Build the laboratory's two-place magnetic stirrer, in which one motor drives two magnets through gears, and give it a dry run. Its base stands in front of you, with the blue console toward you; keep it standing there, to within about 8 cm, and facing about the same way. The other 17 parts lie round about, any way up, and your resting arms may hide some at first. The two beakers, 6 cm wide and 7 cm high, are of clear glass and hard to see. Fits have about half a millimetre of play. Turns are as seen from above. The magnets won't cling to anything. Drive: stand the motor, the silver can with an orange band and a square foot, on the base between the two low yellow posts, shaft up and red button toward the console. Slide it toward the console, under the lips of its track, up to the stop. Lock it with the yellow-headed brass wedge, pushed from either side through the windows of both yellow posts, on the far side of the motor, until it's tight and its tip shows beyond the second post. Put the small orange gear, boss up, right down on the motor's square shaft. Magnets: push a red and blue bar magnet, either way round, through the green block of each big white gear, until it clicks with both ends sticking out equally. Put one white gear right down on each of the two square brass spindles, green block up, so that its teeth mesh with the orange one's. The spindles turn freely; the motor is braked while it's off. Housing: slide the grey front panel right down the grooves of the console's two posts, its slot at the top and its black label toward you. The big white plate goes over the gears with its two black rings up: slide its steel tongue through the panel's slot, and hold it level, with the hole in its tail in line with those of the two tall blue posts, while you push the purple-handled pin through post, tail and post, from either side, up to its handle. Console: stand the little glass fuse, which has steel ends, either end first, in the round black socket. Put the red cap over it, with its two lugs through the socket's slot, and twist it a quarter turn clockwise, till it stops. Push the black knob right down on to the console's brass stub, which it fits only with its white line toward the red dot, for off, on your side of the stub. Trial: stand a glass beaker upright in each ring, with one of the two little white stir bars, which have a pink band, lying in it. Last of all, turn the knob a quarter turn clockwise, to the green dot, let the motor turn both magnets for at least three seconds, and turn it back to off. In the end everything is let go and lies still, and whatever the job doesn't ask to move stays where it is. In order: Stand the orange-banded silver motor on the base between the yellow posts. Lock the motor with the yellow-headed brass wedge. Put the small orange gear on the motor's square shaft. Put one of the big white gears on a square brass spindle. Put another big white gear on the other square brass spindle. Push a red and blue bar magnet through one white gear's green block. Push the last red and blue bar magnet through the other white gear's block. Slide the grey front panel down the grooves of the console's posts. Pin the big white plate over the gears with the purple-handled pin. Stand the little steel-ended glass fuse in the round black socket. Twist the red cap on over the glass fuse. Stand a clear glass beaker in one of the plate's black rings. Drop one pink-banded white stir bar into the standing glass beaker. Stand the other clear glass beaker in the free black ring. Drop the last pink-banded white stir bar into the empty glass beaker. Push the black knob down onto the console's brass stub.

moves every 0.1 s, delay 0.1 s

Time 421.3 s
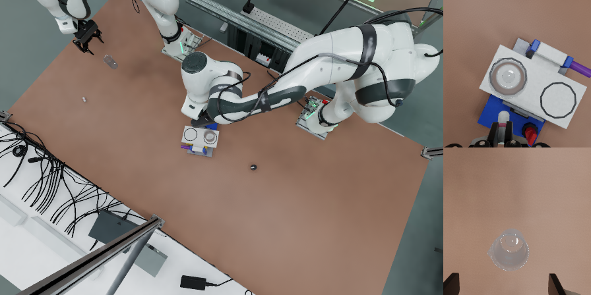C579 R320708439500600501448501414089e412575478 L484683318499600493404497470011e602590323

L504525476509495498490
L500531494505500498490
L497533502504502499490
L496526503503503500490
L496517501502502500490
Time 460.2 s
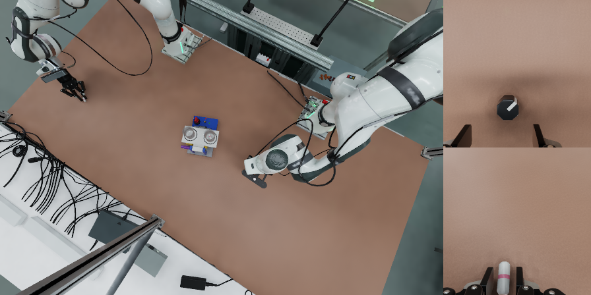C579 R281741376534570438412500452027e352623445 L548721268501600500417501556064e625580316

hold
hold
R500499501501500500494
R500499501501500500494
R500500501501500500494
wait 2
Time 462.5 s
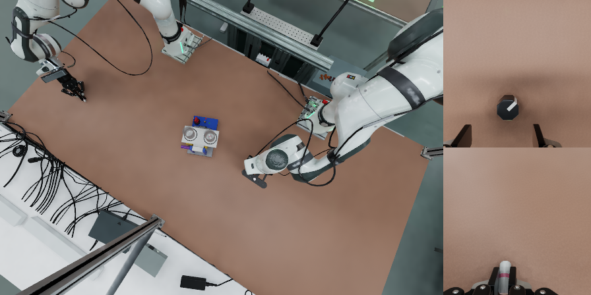C579 R281741377534571438412500452014e352623445 L548721268501600500417501556064e625580316

R501499500500500500487
R501499500500500500487
R500499500500500500489
R500500500500500500489
R500500500500500500489
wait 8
R501488500
R501476500
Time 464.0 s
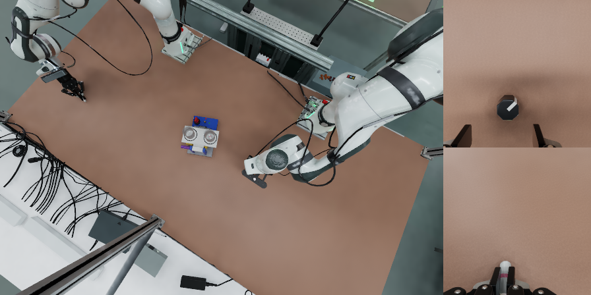C579 R281741376534571438412500452011e353622445 L548721268501600500417501556064e625580316

R503458499502500499490
R507445499503500499490
R517433498507499498490
R526426497510498498490
R534421496512498497490
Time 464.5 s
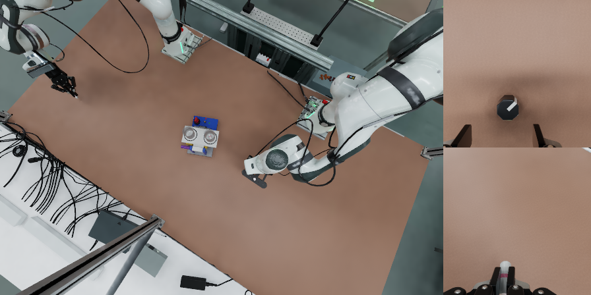C579 R281723375536572440413504452011e358614445 L548721268501600500417501556064e625580316

R538420494514498498490
R542423494514498498490
R543428494514498499490
R552445490514498500490
R560461487513499500490
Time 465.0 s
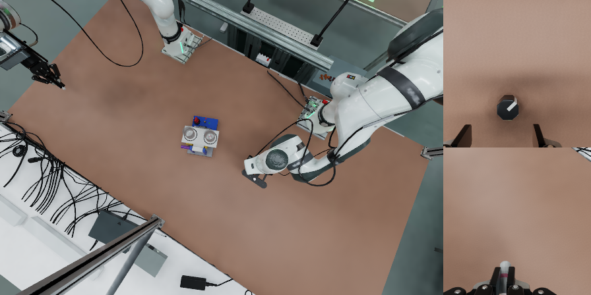C579 R294691370540579454414515451011e372598444 L548721268501600500417501556064e625580316

R572482482513499501490
R581496480513499502490
R585504478513499503490
R586507477512500505490
R586506477511500506490
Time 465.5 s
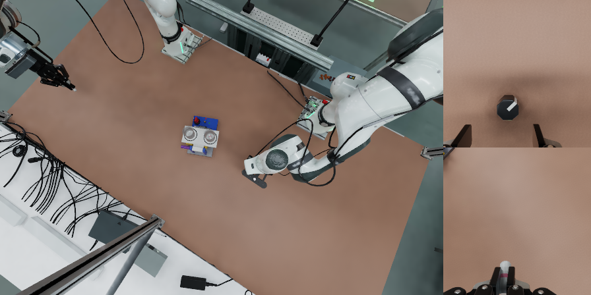C579 R322683360542586470415525453011e388587445 L548721268501600500417501556064e625580316

R584504477510500507490
R583502477510500507490
R582502477509500508490
R580502476508500509490
R579502475508500509490
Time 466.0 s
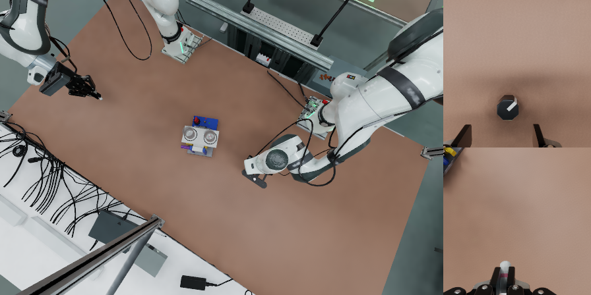C579 R355684349538591484414528457011e402581447 L548721268501600500417501556064e625580316

R579502475507500510490
R578502474506500510490
R578502473505500510490
R577502472504501510490
R577501471504501511490
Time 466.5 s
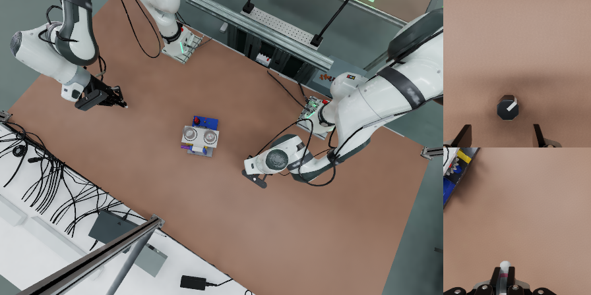C579 R388684339529596495411524461011e412579447 L548721268501600500417501556064e625580316

R576501470503500511490
R577500468502500511490
R577500464501500510490
R577501459501500510490
R578504455501500509490
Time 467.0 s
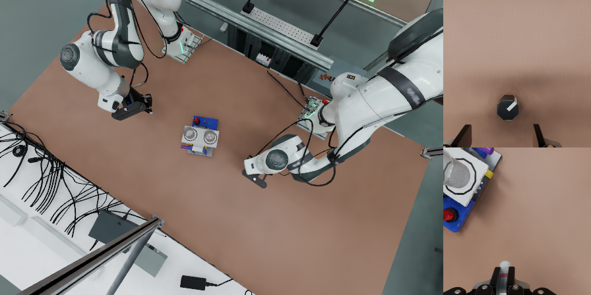C579 R419683331515599500408514464011e418579444 L548721268501600500417501556064e625580316

R579506453500500508490
R581508453501500508490
R574510456501500507490
R569512459500500506490
R548520466500500503490
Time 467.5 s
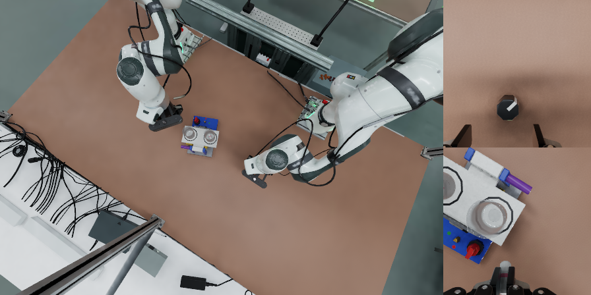C579 R449684320502600501406502465011e423584433 L548721268501600500417501556064e625580316

R531527473
R514530481
R505529484
R503520485
R504512486
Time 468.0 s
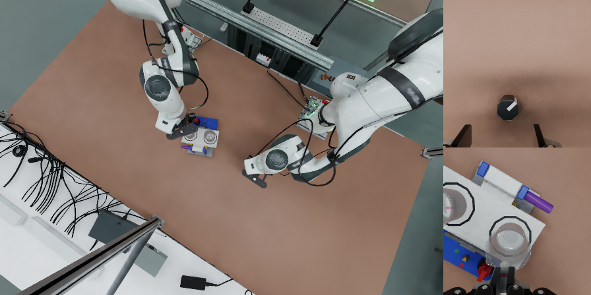C579 R458692316499600503406500466011e425590424 L548721268501600500417501556064e625580316

R504505487
R504502487
R504502487
R504503488
R504504490
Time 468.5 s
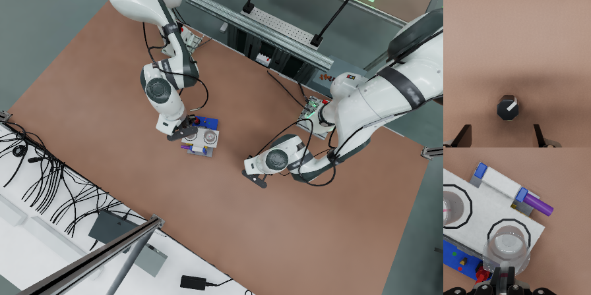C579 R458693314499600502406500466011e425590423 L548721268501600500417501556064e625580317

R504504493
R504503495
R503501498
hold
hold
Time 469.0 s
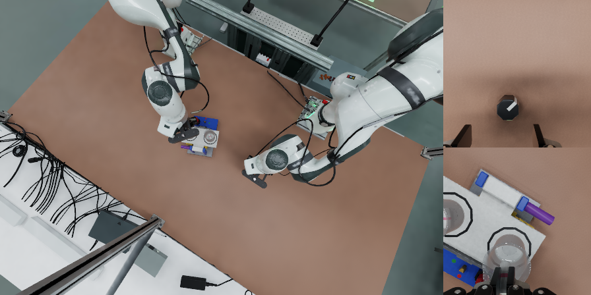C579 R459695312500600501406500465011e425592421 L548721268501600500417501556064e625580317

R498498501
R498499502
R498499502
R499499502
R500499502
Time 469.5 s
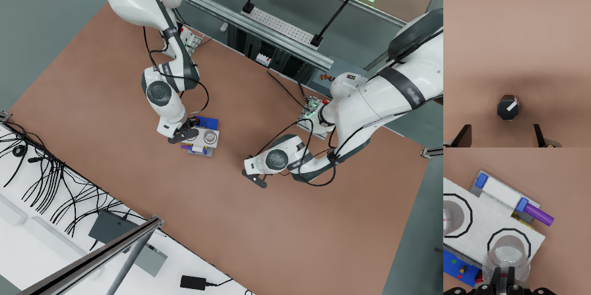C579 R459695312500600501406500465011e425592421 L548721268501600500417501556064e625580317

R500499502
R500499502
R499499502
R499499502
R499499502
R499499502
R499499502
R499500502
R499503502
R499507502
R499511502
R499515502
R499517501
R499518498
R500517496
R500517495
